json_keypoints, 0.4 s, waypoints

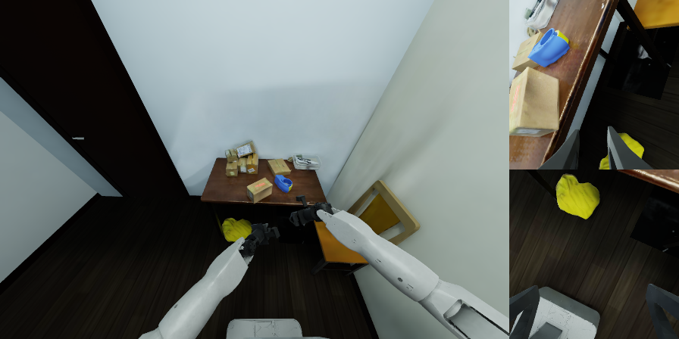R 563 -178 197, 36 32 -88, 38 -91 -18, 89. L 518 -8 179, 69 -52 -51, -71 -33 -62, 22. Base. Camera 156 61 932, 74 0 -67, 0 -100 0
{"right": {"points": [519.8, -216.5, 302.6, 542.1, -128.6, 207.1, 583.6, -227.4, 187.8]}, "left": {"points": [436.0, 54.3, 240.2, 503.2, -14.6, 165.3, 533.4, -0.8, 191.8]}, "base": [0.0, 0.0, 0.000]}

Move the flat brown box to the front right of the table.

{"right": {"points": [534.9, -227.2, 308.7, 542.9, -137.0, 213.0, 587.7, -233.1, 188.1]}, "left": {"points": [435.5, 47.9, 239.3, 500.9, -21.7, 163.7, 531.7, -9.0, 190.8]}}
